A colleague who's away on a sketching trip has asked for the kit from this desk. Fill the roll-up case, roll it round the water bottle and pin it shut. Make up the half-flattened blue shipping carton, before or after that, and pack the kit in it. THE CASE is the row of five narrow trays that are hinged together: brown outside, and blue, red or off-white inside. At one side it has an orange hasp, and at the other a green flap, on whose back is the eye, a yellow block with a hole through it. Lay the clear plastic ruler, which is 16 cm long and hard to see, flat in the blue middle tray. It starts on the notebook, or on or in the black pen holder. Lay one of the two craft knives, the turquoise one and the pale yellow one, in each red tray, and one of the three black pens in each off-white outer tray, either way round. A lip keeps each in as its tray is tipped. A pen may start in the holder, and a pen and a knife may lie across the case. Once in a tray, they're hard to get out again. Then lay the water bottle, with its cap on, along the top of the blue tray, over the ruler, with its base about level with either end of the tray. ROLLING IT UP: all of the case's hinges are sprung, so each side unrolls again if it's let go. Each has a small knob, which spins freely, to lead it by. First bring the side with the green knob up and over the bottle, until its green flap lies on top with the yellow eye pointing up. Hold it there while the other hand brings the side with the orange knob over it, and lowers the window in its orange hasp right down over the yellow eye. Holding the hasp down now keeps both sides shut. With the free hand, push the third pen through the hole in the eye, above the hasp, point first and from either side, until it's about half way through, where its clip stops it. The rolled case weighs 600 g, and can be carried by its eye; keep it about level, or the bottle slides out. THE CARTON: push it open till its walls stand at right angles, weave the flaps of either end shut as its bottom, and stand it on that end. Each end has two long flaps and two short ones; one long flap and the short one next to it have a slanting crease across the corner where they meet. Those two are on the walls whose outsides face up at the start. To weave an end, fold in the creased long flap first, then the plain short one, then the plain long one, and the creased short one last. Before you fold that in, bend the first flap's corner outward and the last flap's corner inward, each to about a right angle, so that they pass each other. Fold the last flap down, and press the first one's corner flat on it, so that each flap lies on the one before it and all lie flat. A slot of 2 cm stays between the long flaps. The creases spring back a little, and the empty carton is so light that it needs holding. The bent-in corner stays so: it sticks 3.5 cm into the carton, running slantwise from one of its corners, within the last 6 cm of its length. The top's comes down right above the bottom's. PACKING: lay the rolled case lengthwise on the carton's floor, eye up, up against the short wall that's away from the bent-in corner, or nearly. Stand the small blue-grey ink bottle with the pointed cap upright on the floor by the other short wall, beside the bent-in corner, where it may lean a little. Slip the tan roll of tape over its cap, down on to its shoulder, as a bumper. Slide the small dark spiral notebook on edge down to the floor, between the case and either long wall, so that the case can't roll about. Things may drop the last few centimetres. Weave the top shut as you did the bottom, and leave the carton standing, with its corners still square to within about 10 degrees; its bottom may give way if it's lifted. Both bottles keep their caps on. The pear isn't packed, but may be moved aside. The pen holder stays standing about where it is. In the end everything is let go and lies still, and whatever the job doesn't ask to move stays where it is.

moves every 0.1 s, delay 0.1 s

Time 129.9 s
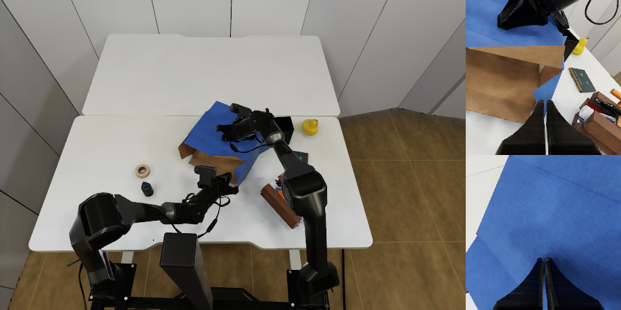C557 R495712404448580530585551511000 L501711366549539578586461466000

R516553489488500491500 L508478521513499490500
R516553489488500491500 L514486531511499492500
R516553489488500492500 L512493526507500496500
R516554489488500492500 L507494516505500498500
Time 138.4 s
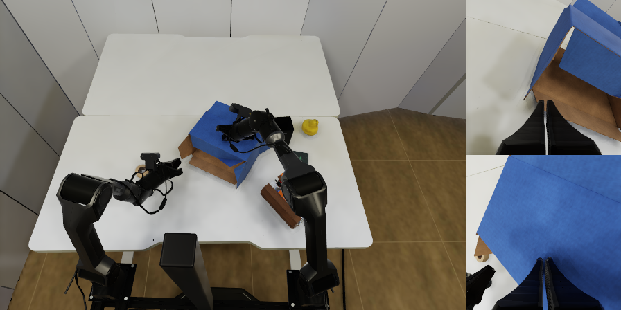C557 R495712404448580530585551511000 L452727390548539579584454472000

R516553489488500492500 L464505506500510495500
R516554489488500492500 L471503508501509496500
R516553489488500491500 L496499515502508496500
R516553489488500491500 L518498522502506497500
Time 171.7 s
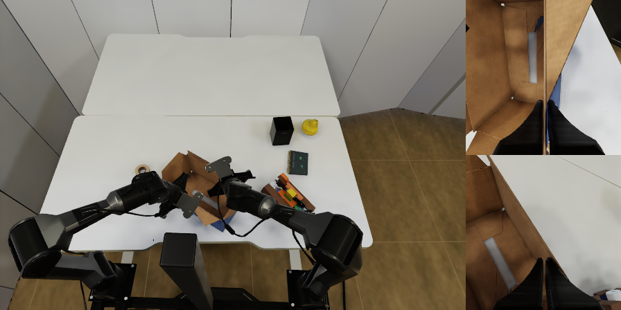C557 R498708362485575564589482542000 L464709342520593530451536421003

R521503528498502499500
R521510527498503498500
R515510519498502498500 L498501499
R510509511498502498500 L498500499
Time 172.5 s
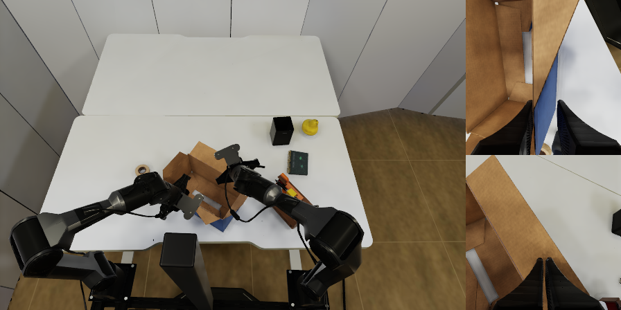C557 R503705371486576564590482541000 L464711341518594528450533420022

R514479492498499500514 L499485501
R531493489498498501510 L498475499
R538505488498498501506 L497469497
R539510488498497502508 L497464497502500498500
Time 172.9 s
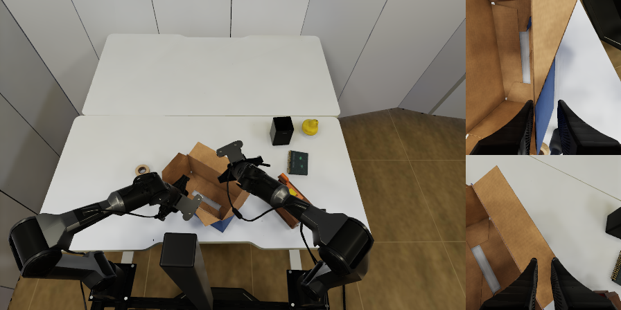C557 R507699368484577562589483543011 L463710339517595527449532420023

R539509488498496503508 L497462497503500497500
R537508489499496503505 L497463497503499497500
R535508489499496503511 L486475493501496496500
R535508489499496503511 L474488489499492495500
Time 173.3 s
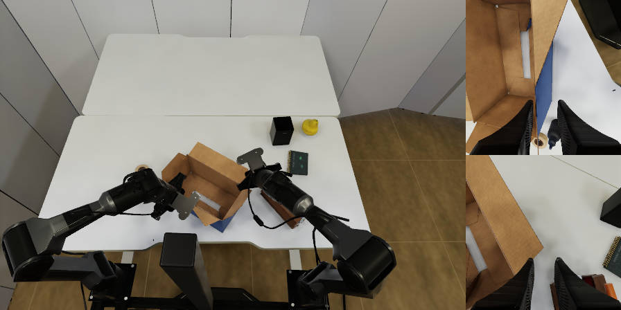C557 R520702363480577560588487546021 L461702337516595526449531420023

R536507488499496503505 L466497486498489494500
R523505492499497503500 L474498491499491495500
R524505491499497503510 L473499496498490495506
R530506491499497503510 L469500499498489494506
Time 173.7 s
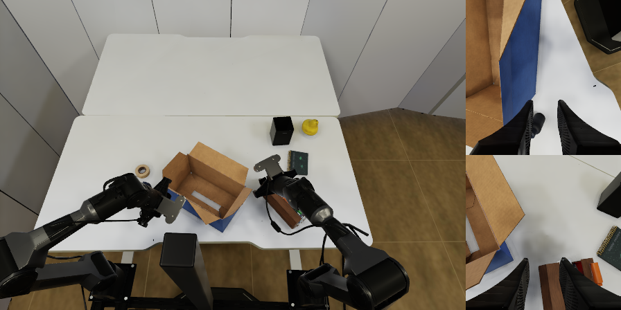C557 R530704359475578558586490550031 L452703332517596523458528414024

R535507489500496503505 L465501499497488494500
R535508487499495503500 L468500503497487494505
R536509486498495503500 L472499507498487493505
R533509485498494503500 L475498510498487493500
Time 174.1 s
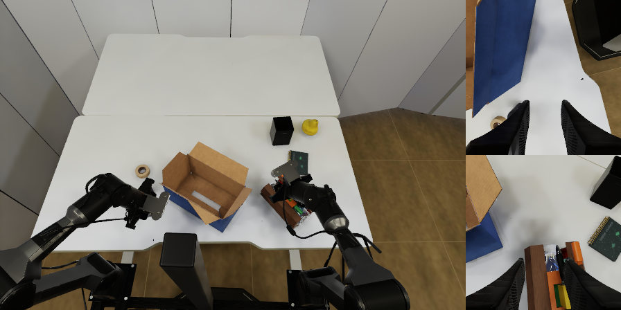C557 R543707356471577558585493552038 L441706332518597519472523407032

R533509484498494504500 L476498514498487494500
R533509483498493504500 L476498517498486494500
R531509484498493504500 L477499518498487494500
R516505489498494504500 L477502524497485494505
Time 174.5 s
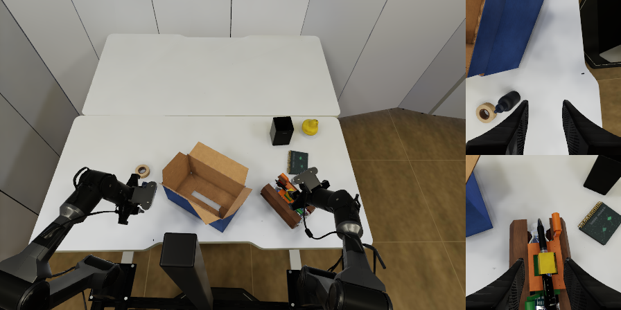C557 R556709351468577556583495555038 L433707336521596516488519403033

R503503493498496504500 L476505531496484494505
R496503496498498504500 L482501527498488496500
R496502498498499504500 L485501532499490497500
R496502498498499504500 L486503538499491497500
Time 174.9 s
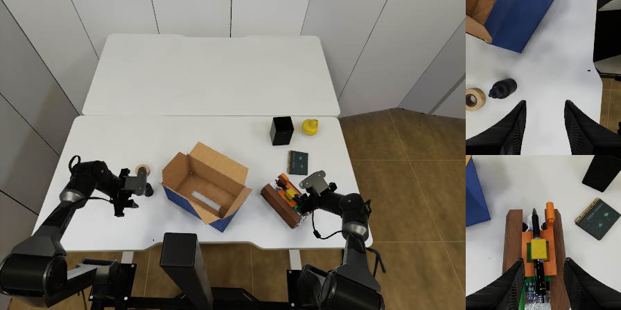C557 R560710349466576555582495558038 L427712342524597510504510401038

R496502498498499503500 L486505542499490498500
R495502498498499503500 L488502536501493499500
R495502498498499503500 L491500532502493499500
R495502498498499503500 L492499530502494499500
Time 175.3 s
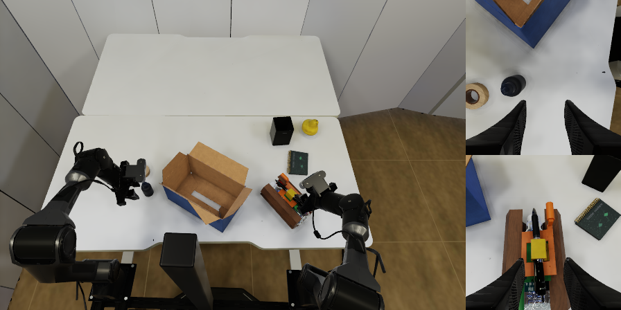C557 R560710349466576555582495558038 L424716351525597505511502401038

R495502498498499504500 L493499530502494499500
R495502498498499504500 L493498527503494500500
R496502498498499503500 L494497524503494500500
R497502499498499502500 L494495522503494500500
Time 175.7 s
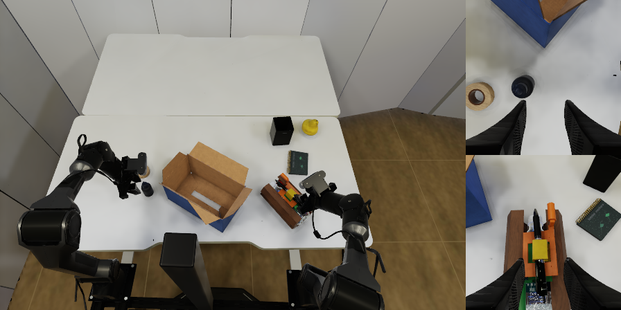C557 R559710349465576555581496558038 L424719356526596503515499401038

R497502499498499502500 L494495520504495500500
R497502499498499502500 L494494519504495500500
R497502499 L494494519504495500500
R497502499 L494494520504495500500
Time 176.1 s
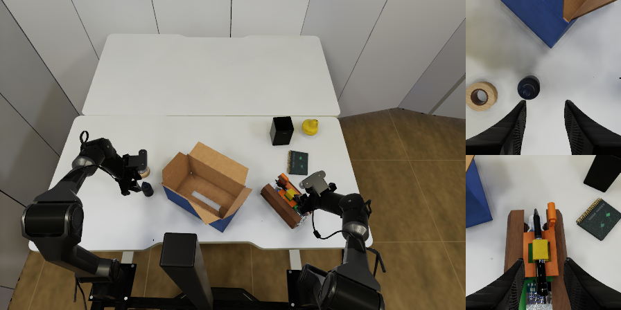C557 R559710349465576555581496558038 L424720359526596502518497402038

R498501499 L494493517504496500500
R497501499 L494492514504497500500
R497501499 L494491512505497500500
R497501499 L495491512505497500500
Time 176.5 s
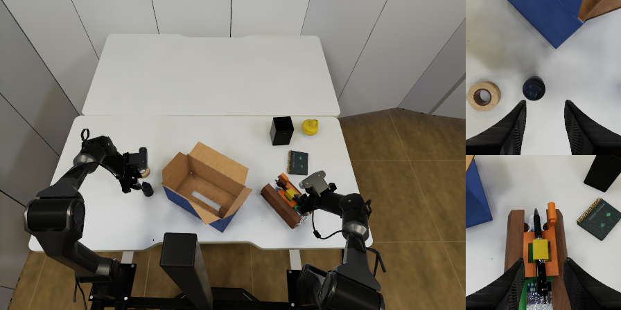C557 R559710349464576554581497558038 L423721361527596501519496402038

R498501499 L495491512505497501500
R498501499 L495491511505498501500
R497501499 L495491511505498501500
R497501499 L495491511505498501500
R498501499 L495491511505498501500
R498501499 L494491511505498501500
R497501499 L494491511505498501500
R498501499 L494491511505498501500
R498501499 L495491511505498501500
R498501499 L495491511505498501500
R498501499 L495492509504498501500
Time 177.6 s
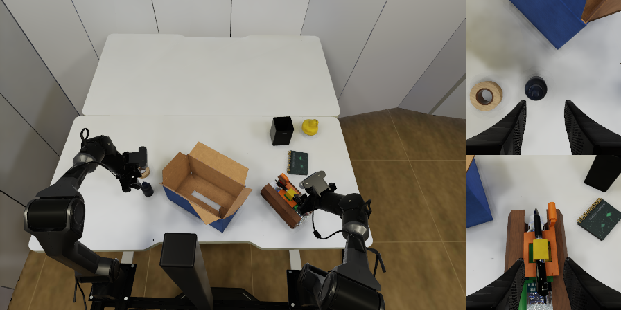C557 R559710349464576554581497558038 L423720362527596502520497402038

R498501499 L496493507504498501500
L496494507504498501500
L496494507503498501500
L496494506503498501500
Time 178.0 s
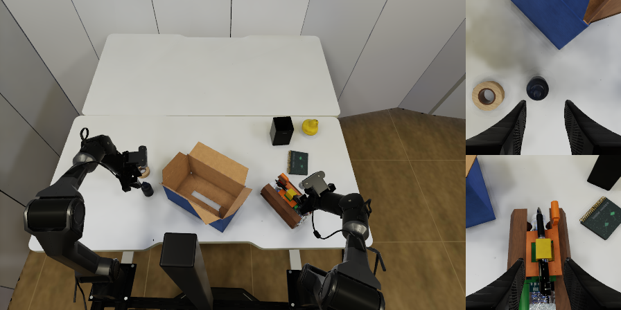C557 R558710348463576553581499559038 L423720363527596503520497402038

L496494506503498501500
L496494506503499501500
L496494506503499501500
L496494506503499501500
L496494506503499501500
L496494506503499501500
R496509504500499501500 L496494506504499501500
R492519508500498500500 L496494507504499501500
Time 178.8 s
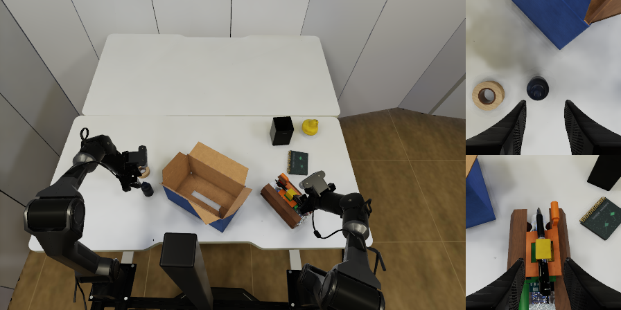C557 R558710349463576553581499559038 L423720363527596503521497402038

R491526511 L496494507503499501500
R491530511500499499500 L496494506503499501500
R494526509 L496494506503499501500
R495522507 L496494506503499501500
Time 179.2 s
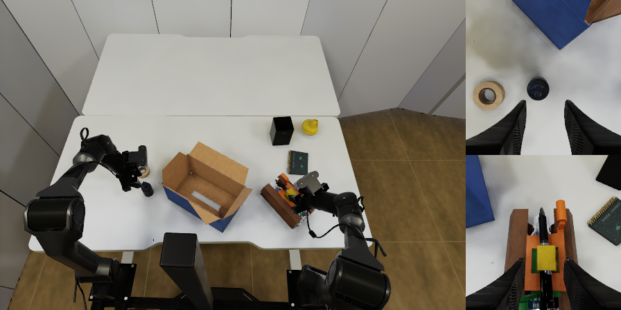C557 R555718352460576551579500561038 L423720363527596503521497402038

R497515504 L496494506503499501500
R498511502 L496494506503499501500
R499507500 L496494506503499501500
R500505498 L496494506504499501500
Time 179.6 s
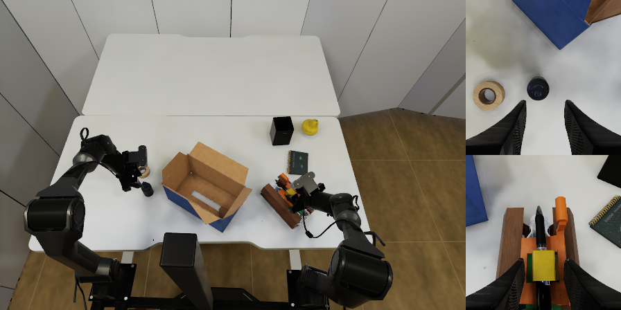C557 R555722354461576552580499561038 L423720363527596503521498402038

R500504497 L496495505503499501500
R500505497 L497496503
R500504497499500499463 L497496503
R500504497499500499463 L498496503
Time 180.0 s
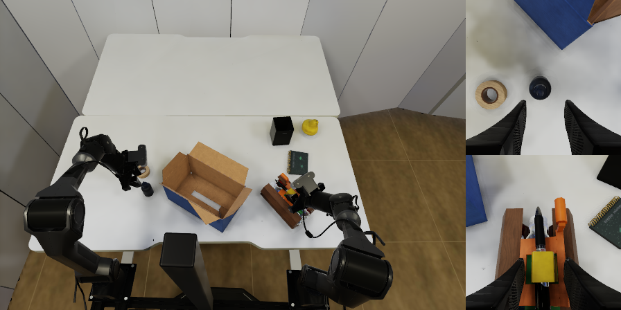C557 R555722354461575553579499561030 L423720363527596504521498402038

R500504497499500499478 L498496503
R499504497499500499479 L498496502
R499504497499500499479 L498496502
R500504497 L498497502
R500486500501501500490 L498497502
R499468502502502501490 L498497502
R496448507506502501490 L498497502
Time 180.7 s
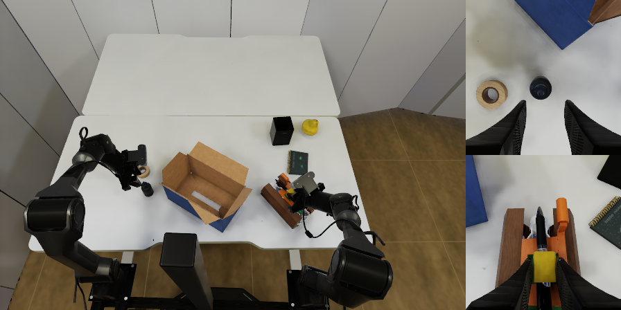C557 R555721354461576552579500561023 L423720363527596504521498402038

R492431514511501501490 L498497502
R486420519517499500490 L498497502
R481417519520497499490 L498497501
R476418518520495499490 L499498501
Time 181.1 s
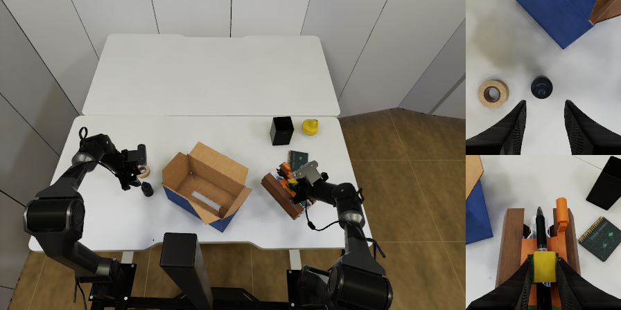C557 R552705358461572557579495561023 L422719364526596505521499402038

R474417517520495499490
R471418516519495501490
R470417516519495502490
R466417515517495503490
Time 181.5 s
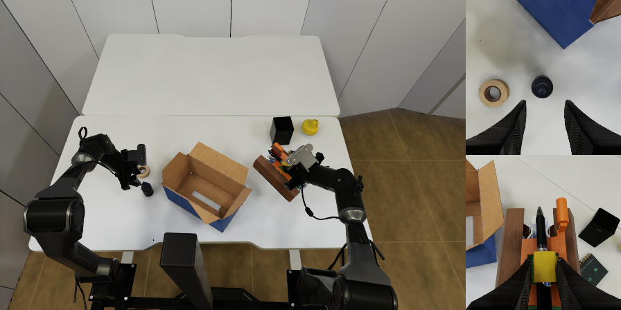C557 R544685363456565563573484567023 L422719364526596505521500402038

R463418514516495504490
R458424513513495505490
R455428512511495506490
R456438509509496507490
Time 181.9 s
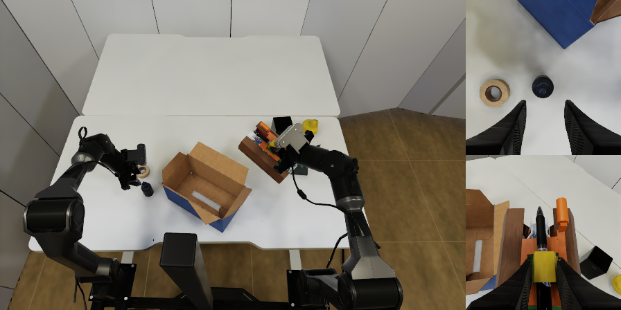C557 R530666368449558563566479572023 L422719364526596506521500402038

R459446507507497507490
R462450505507497507490
R475458504508499506490
R474461502507499507490
